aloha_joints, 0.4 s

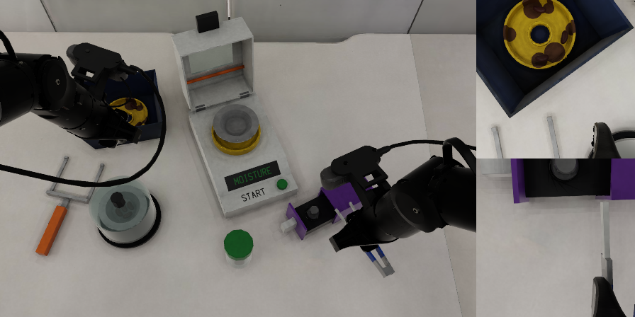R joints 26 89 -36 -5 31 7, 228 -173 86, 12 7 -99, 45 -89 -1, 24. L joints -12 98 -59 -7 34 16, 367 205 141, 32 -13 -94, -38 -93 0, 31. Camera 3 7 713, 49 1 -87, 1 -100 0
[-0.210, 1.711, -1.026, -0.127, 0.590, 0.274, 0.31, 0.462, 1.559, -0.621, -0.095, 0.536, 0.118, 0.24]

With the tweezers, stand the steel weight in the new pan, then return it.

[-0.210, 1.711, -1.026, -0.127, 0.590, 0.274, 0.32, 0.170, 1.515, -0.661, 0.007, 0.623, -0.238, 0.22]
